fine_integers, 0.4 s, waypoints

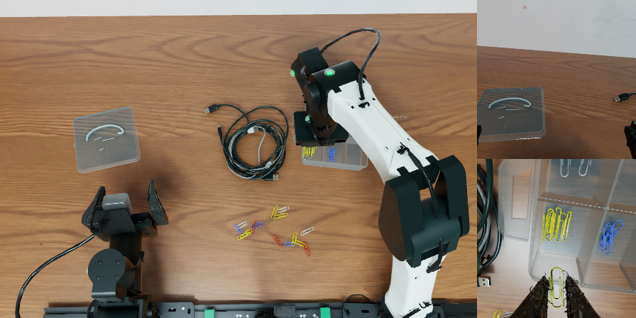R 367 -105 88, 0 -1 -100, 6 -100 1, 7. L 240 270 166, 99 11 -13, 12 -99 2, 86. Camera 41 30 897, 34 3 -94, 1 -100 -3
36747,-10545,8782,31306,956,-45,699,23966,26975,16612,-23133,-1581,-20315,8591

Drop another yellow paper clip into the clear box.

37187,-11449,6032,31144,-2050,-629,0,23968,26973,16644,-23123,-1577,-20327,8591
